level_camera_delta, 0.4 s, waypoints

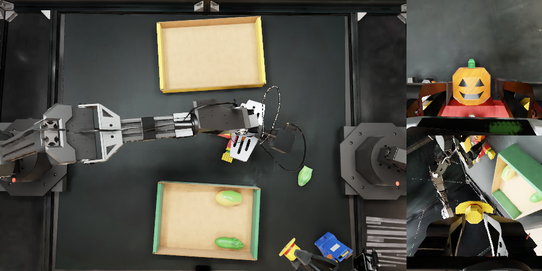R 192 636 -203, -72 30 63, -14 82 -55, 28. L 121 828 61, 24 97 -8, -32 0 -95, 50. Camera 847, 0 100 7, 100 0 0

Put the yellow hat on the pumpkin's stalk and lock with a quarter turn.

R500500500500500500489 L500500500500500501481
